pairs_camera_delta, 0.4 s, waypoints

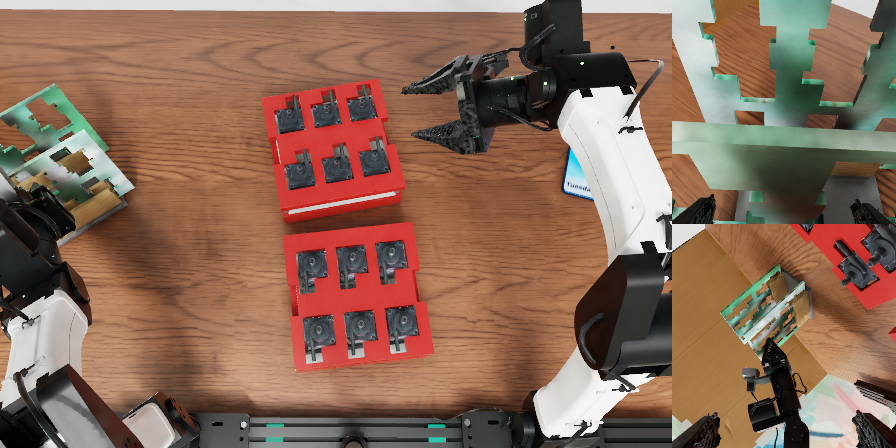R 104 -145 731, -87 3 49, 30 82 49, 56. L -449 -34 794, -52 -53 67, 81 -56 19, 53. Camera 903, 0 -32 -95

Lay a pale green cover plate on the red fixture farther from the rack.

R: position x=+0 y=+0 z=+0 rotation rx=+0.0 ry=-0.2 rz=-0.4 grip=-1 | L: position x=-2 y=-3 z=+3 rotation rx=+0.4 ry=-0.1 rz=+1.2 grip=-1
